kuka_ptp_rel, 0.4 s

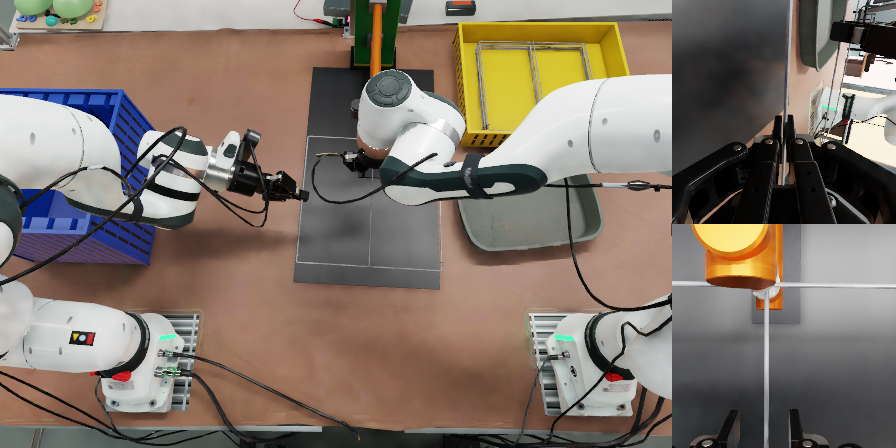R joints 35 20 20 -112 -15 134 67, 384 -25 176, 10 2 -100, -6 -100 -2, 36. L joints -4 6 -24 -148 -95 126 58, 328 138 171, -12 -88 -47, -3 -47 88, 6. Camera -48 32 1041, 33 3 -94, 0 -100 -3

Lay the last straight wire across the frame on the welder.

R: PTP_REL {A1 -0.03, A2 -0.44, A3 0.15, A4 0.04, A5 0.25, A6 -0.48, A7 -0.08}
R: GRIP(35.1)
L: GRIP(0.0)
